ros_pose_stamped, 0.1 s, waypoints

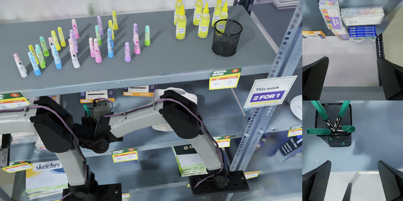R 212 174 114, 89 -1 -46, -2 -100 -1, 86. L 112 506 232, 46 0 -89, 2 100 1, 87. Camera -493 76 997, 69 -8 -72, -11 -99 0
right_pose: {position: {x: 0.2122, y: 0.1738, z: 0.1139}, orientation: {x: -0.853, y: 0.012, z: -0.522, w: 0.001}}
right_gripper: {position: 0.0862}
left_pose: {position: {x: 0.1124, y: 0.5064, z: 0.2322}, orientation: {x: 0.011, y: 0.971, z: 0.005, w: 0.239}}
left_gripper: {position: 0.0870}

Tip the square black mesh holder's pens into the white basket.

right_pose: {position: {x: 0.2329, y: 0.2137, z: 0.0719}, orientation: {x: -0.868, y: -0.006, z: -0.497, w: -0.003}}
right_gripper: {position: 0.0870}
left_pose: {position: {x: 0.1125, y: 0.5062, z: 0.2324}, orientation: {x: 0.011, y: 0.971, z: 0.005, w: 0.239}}
